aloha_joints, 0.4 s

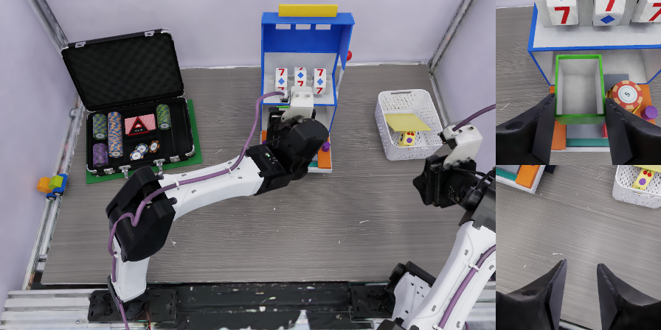R joints -38 44 58 -63 -41 -37, 197 -336 250, 79 21 -57, 26 -97 0, 30. L joints -59 110 86 -4 -54 -21, 370 -66 215, 96 -3 -29, -4 -100 -4, 48. Camera -168 15 970, 49 1 -87, -1 -100 -2
[-1.038, 1.927, 1.504, -0.074, -0.943, -0.372, 0.54, -0.671, 0.765, 1.015, -1.104, -0.721, -0.648, 0.34]

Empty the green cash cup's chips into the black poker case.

[-1.013, 1.964, 1.422, 0.125, -0.902, -0.352, 0.47, -0.671, 0.765, 1.015, -1.104, -0.721, -0.648, 0.34]
